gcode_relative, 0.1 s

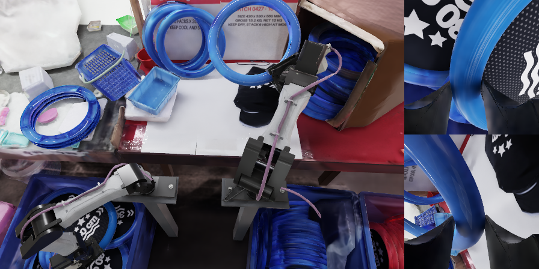R 310 -229 263, 84 7 -54, -44 -51 -74, 37. L -166 462 -338, 1 19 -98, 64 75 15, 37. Camera -313 -55 872, 53 6 -84, 5 -100 -4

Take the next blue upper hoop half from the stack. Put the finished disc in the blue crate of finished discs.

T1 G91 G1 X0.0 Y0.0 Z0.0 A0.0 B0.0 C0.0 S0.0
T2 G91 G1 X-0.3 Y0.1 Z-2.5 A0.0 B0.0 C0.0 S0.0
